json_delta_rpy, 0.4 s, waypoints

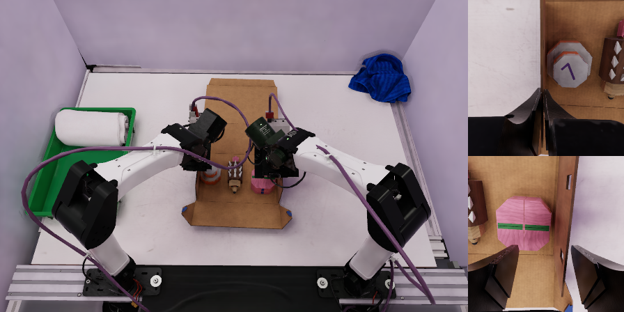R 285 -98 93, 46 -2 -89, 1 -100 3, 63. L 305 120 92, 50 5 -87, -3 -100 -7, 3. Camera -178 9 943, 52 1 -85, 1 -100 0

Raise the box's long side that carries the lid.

{"right": {"position": {"x": 22.7, "y": -9.4, "z": 60.3}, "rotation": {"roll": -1.4, "pitch": -2.2, "yaw": -2.7}, "grip": 0.68}, "left": {"position": {"x": -0.8, "y": 0.8, "z": -2.9}, "rotation": {"roll": -0.1, "pitch": 0.2, "yaw": 0.2}, "grip": 0.00}}
